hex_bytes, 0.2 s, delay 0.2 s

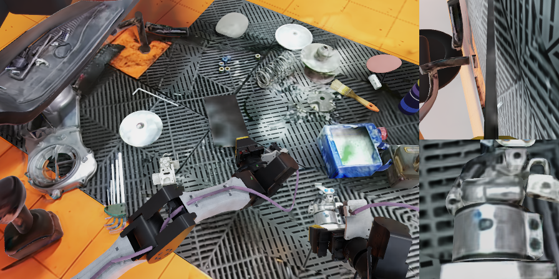R 301 752 205, -5 72 69, 100 0 7, 94. L 87 798 468, -30 23 93, -1 97 -25, 4. Camera 854, 0 86 51, 100 0 0

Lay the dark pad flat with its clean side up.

7EE8037FD7FB7F580E0008057FC804800800800FFF
